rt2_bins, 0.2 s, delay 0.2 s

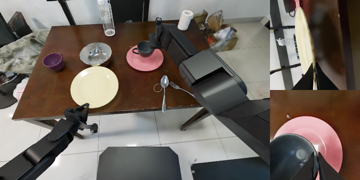R 764 -80 85, 48 18 -86, 15 -98 -13, 8. L 427 243 44, 90 -29 -34, -32 11 -94, 4. Base. Camera 218 26 548, 50 0 -87, 0 -100 0

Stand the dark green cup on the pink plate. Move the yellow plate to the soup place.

0 129 128 125 128 127 128 255 129 127 127 127 127 127 255 128 128 128
